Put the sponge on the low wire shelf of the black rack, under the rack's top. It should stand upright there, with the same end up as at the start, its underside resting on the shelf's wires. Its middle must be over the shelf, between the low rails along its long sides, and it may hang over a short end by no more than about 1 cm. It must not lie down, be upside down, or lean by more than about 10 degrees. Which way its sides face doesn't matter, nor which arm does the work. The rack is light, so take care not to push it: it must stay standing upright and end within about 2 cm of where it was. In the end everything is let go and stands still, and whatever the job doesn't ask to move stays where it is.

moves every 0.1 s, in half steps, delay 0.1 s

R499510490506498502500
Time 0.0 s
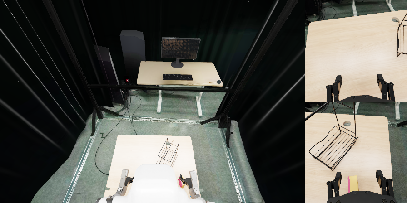C547 R558792331489557582599501512073e573722203 L452797334517558579598498480073e424725209

R499522480514498501500
R497544458518498501500
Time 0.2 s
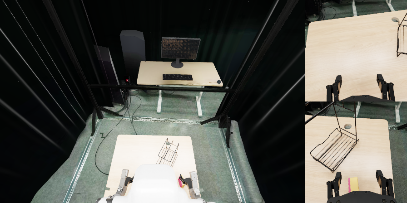C547 R558792331489552584599501513073e573722202 L452797334517558579598498480073e424725209

R493552450522496503500
R495544460512496503500
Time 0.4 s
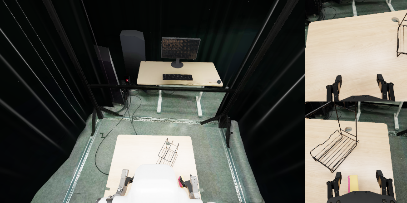C547 R558796327487544589599500514073e572721202 L452797334517558579598498480073e424725209

R498536468510498501500
R496526474516498501500
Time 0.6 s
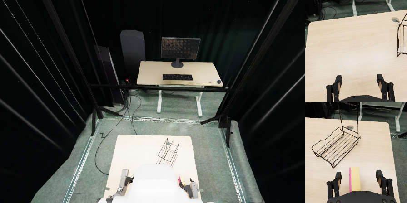C547 R557800323486540590599500515073e572721202 L452797334517558579598498480073e424725209

R496534472512498503500
R497526480510498503500
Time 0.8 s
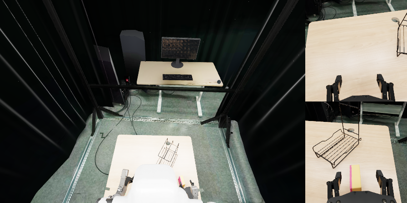C547 R557802320485535593599500516073e572722202 L452797334517558579598498480073e424725209

R497518488506498502500
R497514488506498500500
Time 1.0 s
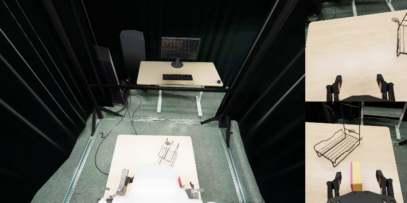C547 R557804318484531594599500517073e571724203 L452797334517558579598498480073e424725209

R497512490506498502500
R497514490504500502500
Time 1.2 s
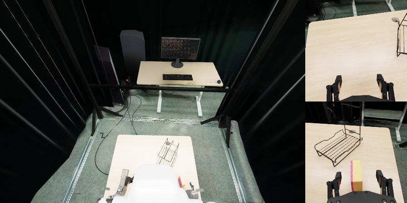C547 R557805317483529594598500517073e571725204 L452797334517558579598498480073e424725209

R497510492506500502500
R495510490506498502500
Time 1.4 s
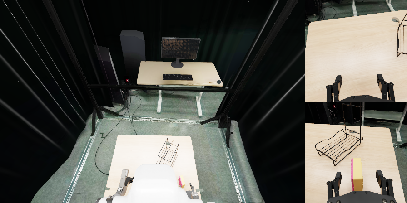C547 R557807316483527595598500517073e571726205 L452797334517558579598498480073e424725209

R497512490504498500500
R498508494
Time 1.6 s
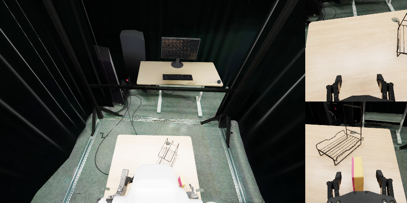C547 R557808315483525595598500518073e571727205 L452797334517558579598498480073e424725209

R498504500
hold
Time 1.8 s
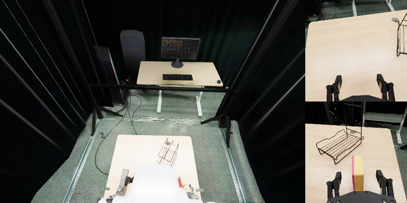C547 R557808315482525595598500518073e571727205 L452797334517558579598498480073e424725209

hold
hold
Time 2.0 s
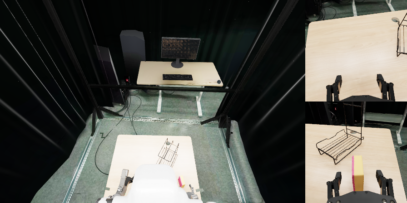C547 R557808315482525595598500518073e571727206 L452797334517558579598498480073e424725209

hold
R497512510
R495526520
R496534526
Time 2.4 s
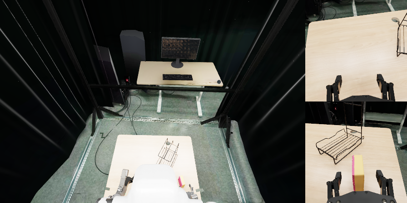C547 R556810316482525595598500518073e571729207 L452797334517558579598498480073e424725209

R496534528
R494528524
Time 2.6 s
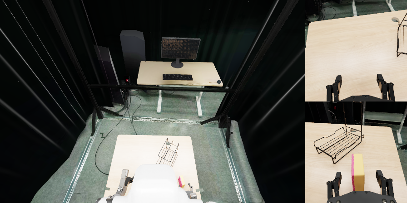C547 R556814318483525595598500518073e570732209 L452797334517558579598498480073e424725209

R493522520
R497512512e511514515
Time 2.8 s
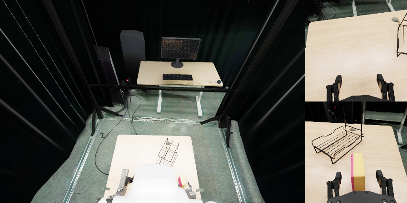C547 R555817321483525595598500518073e570735212 L452797334517558579598498480073e424725209

R499510510e513510515
R499512508
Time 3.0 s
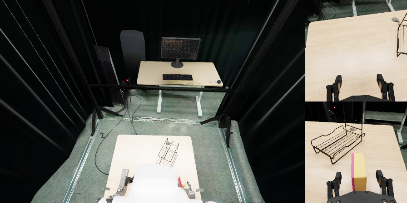C547 R555818322483525595598500518073e570736213 L452797334517558579598498480073e424725209

R499512510
R499510510
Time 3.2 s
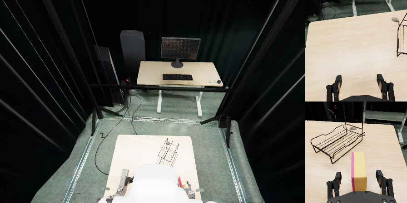C547 R555819323482525595598500518073e571737215 L452797334517558579598498480073e424725209

R499510510
R499510508
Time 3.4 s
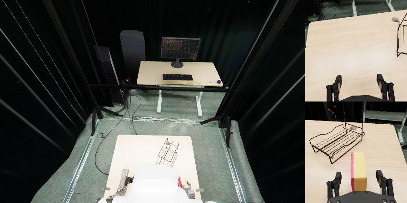C547 R555820324482525595598500518073e571738216 L452797334517558579598498480073e424725209

R499508508
R498504504
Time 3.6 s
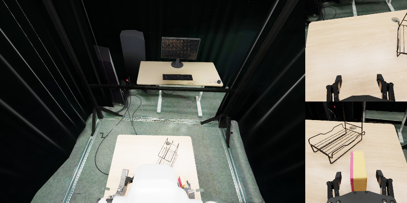C547 R555821324483525595598500518073e570739217 L452797334517558579598498480073e424725209

hold
hold
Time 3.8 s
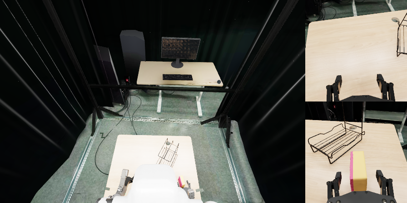C547 R555821325483525595598500518073e570739217 L452797334517558579598498480073e424725209

hold
R498500500502500502460
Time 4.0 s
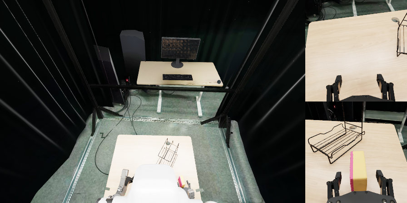C547 R555821325483525595598500518073e570739217 L452797334517558579598498480073e424725209

R498500500502500502460
R500502500500500500460
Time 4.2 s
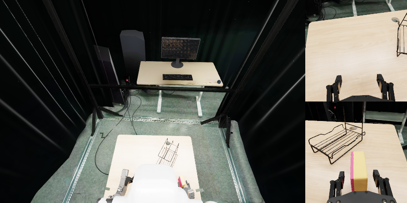C547 R555821325482524595598500518051e570739217 L452797334517558579598498480073e424725209

R500500500500500500460
R500500500500500500471
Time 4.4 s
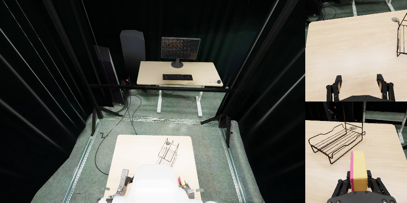C547 R554822325482524595598500518029e570740217 L452797334517558579598498480073e424725209

R500500500500500500473
R500500500500500500474
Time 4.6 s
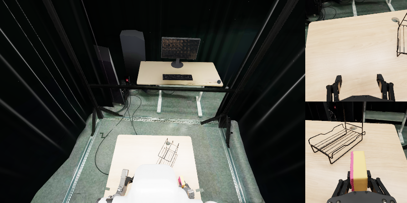C547 R554822325482524595598500518027e570739217 L452797334517558579598498480073e424725209

R500500500500500500474
R500478500
R498458502500498500490
R492434507500492498490
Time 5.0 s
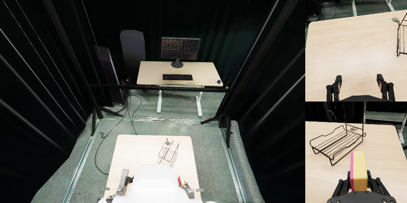C547 R554819325482524595598500519027e571738216 L452797334517558579598498480073e424725209

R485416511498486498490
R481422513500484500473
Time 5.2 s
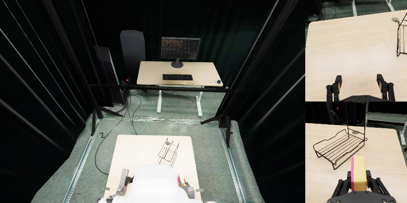C547 R553812326479525594598500522024e573735213 L452797334517558579598498480073e424725209

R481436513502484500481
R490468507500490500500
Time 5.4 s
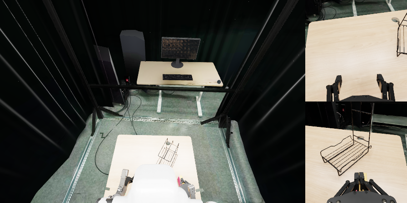C547 R550804328473525593596500528001e576731210 L452797334517558579598498480073e424725209

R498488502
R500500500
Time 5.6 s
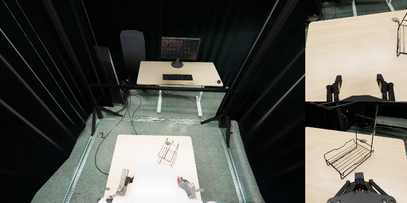C547 R550801329471524592595500530000e578730210 L452797334517558579598498480073e424725209

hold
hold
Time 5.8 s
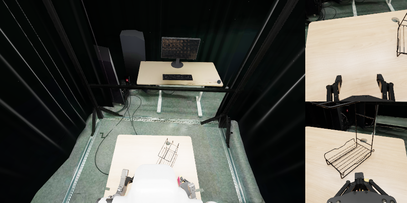C547 R549801329471525592595500530000e578730210 L452797334517558579598498480073e424725209

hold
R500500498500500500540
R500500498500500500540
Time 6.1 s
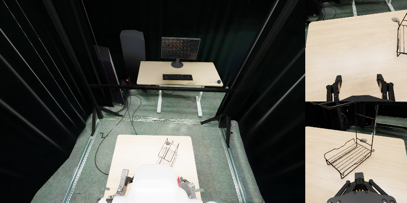C547 R549801329471525592595500530005e578730210 L452797334517558579598498480073e424725209

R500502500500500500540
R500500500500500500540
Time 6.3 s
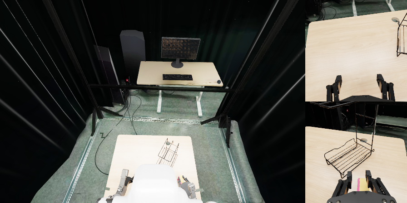C547 R549801329471525592595500530035e578730210 L452797334517558579598498480073e424725209

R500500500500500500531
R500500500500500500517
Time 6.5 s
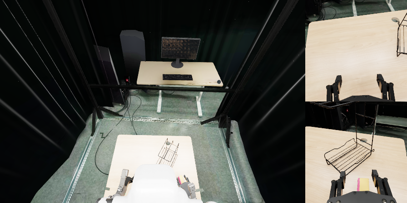C547 R549801329471525592595500530062e578730210 L452797334517558579598498480073e424725209

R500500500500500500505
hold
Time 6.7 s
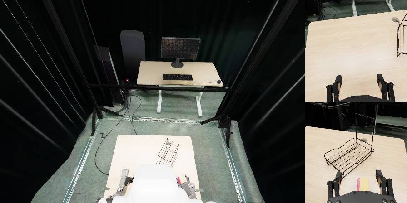C547 R549801329471525592595500530072e578730210 L452797334517558579598498480073e424725209

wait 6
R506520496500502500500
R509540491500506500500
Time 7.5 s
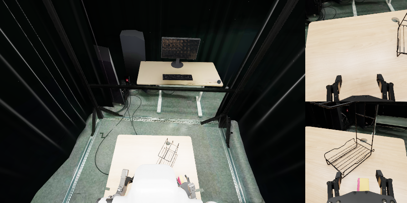C547 R550802328471525592595500530072e578730210 L452797334517558579598498480073e424725209

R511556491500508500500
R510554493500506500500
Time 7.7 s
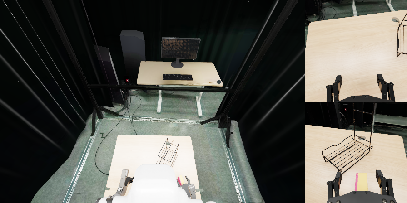C547 R551807327473525593596500528072e576732211 L452797334517558579598498480073e424725209

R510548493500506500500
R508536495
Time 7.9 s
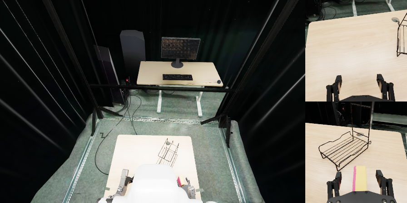C547 R552812326475525594597500526072e575734213 L452797334517558579598498480073e424725209

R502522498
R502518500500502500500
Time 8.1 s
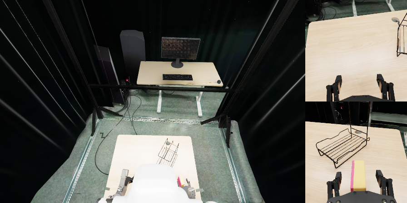C547 R553815326476525594597500525072e574736215 L452797334517558579598498480073e424725209

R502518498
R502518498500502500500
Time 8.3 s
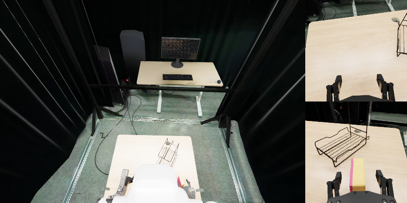C547 R554817325477525594597500524072e574737215 L452797334517558579598498480073e424725209

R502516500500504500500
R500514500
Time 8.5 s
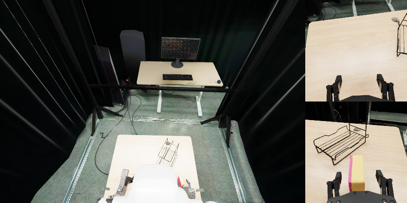C547 R554819325477525594597500523072e573738216 L452797334517558579598498480073e424725209

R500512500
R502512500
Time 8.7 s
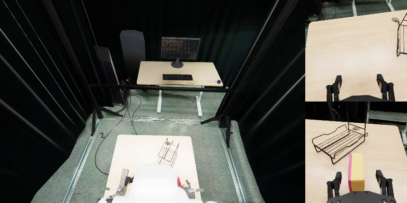C547 R554820325478525594597500523072e573738217 L452797334517558579598498480073e424725209

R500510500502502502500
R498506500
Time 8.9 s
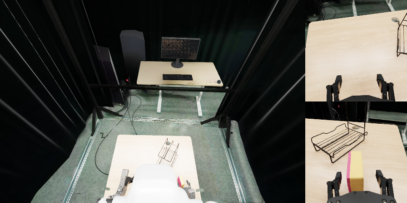C547 R555821325479525595597499522072e572739217 L452797334517558579598498480073e424725209

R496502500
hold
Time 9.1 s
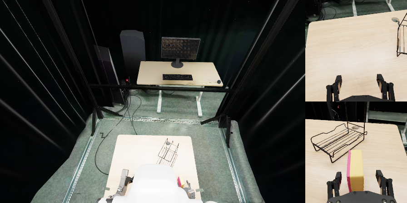C547 R555822324479524595598500522072e572740218 L452797334517558579598498480073e424725209

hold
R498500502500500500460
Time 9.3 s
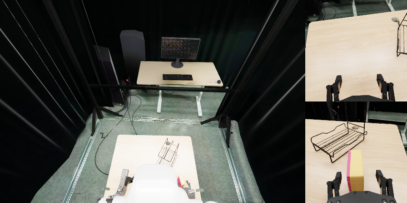C547 R555822324479524595598500522072e572740218 L452797334517558579598498480073e424725209

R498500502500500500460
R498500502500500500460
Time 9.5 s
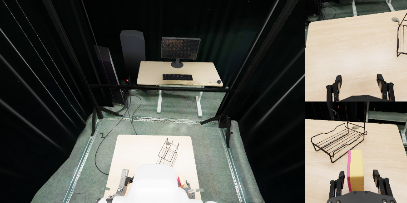C547 R555822325479524595598500522050e572740218 L452797334517558579598498480073e424725209

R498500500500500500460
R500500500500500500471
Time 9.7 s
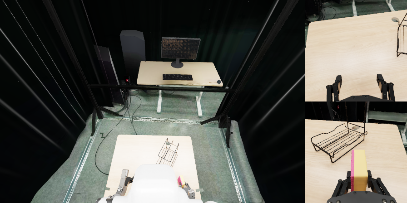C547 R554822325479524595598500522029e572740218 L452797334517558579598498480073e424725209

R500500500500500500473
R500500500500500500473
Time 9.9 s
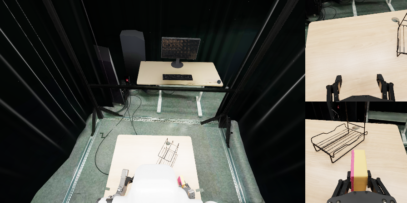C547 R554822325479524595598500522028e572740218 L452797334517558579598498480073e424725209

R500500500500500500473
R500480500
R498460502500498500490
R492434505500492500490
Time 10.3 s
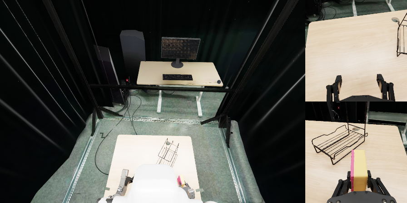C547 R554819325479524595598500522028e572738217 L452797334517558579598498480073e424725209

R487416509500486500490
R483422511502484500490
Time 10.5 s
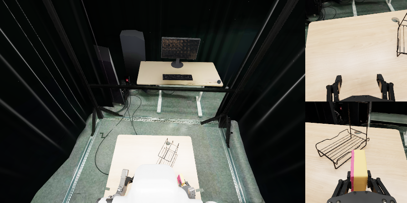C547 R553812326475524594597500526028e575735214 L452797334517558579598498480073e424725209

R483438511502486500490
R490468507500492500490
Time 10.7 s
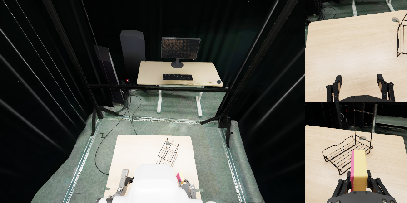C547 R551805328470524592595500531028e578732211 L452797334517558579598498480073e424725209

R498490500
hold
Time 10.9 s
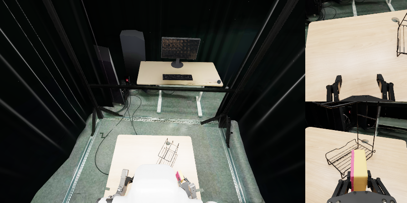C547 R550802329468523592594500533028e579731211 L452797334517558579598498480073e424725209

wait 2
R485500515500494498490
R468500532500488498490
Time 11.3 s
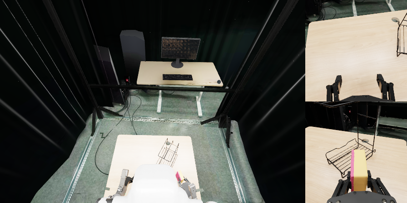C547 R549802329467524591594500534028e580731211 L452797334517558579598498480073e424725209

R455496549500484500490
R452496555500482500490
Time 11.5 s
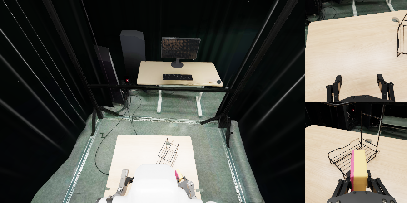C547 R546803332463525590592500538028e580733214 L452797334517558579598498480073e424725209

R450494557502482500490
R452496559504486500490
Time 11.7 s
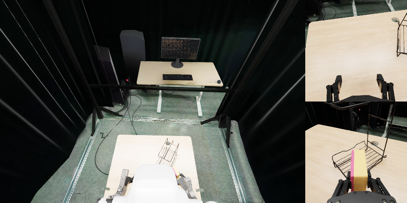C547 R540803337457525587590500544028e581736218 L452797334517558579598498480073e424725209

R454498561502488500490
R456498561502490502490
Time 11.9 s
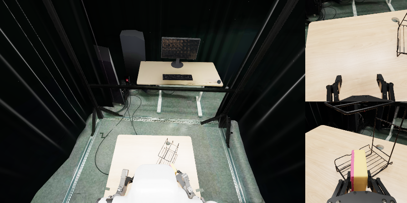C547 R536803343453525585588500548028e581740223 L452797334517558579598498480073e424725209

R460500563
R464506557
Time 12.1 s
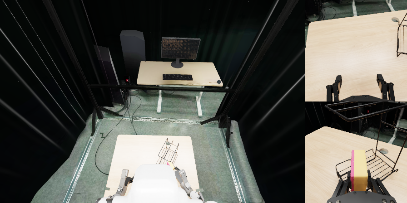C547 R532803349451524583586500551028e580744227 L452797334517558579598498480073e424725209

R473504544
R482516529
